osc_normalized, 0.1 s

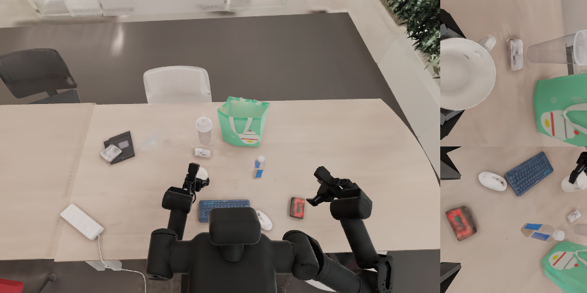R 309 -385 277, 31 41 -86, 81 -59 0, 107. L 454 140 108, 68 -25 -69, -30 -95 4, 84. Camera -124 45 1414, 51 -1 -86, 0 -100 1

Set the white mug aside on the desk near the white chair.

[0.000, 0.000, 0.000, 0.000, 0.000, 0.000, -1.00, 0.083, -0.161, -0.012, -0.028, -0.007, -0.107, 0.20]
